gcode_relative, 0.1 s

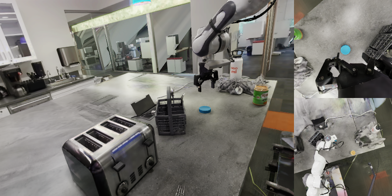R 560 -325 155, -2 -1 -100, 53 85 -2, 88. Camera 228 579 504, 62 -70 -36, -77 -62 -14

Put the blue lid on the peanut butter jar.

G91 G1 X1.9 Y-3.7 Z-6.9
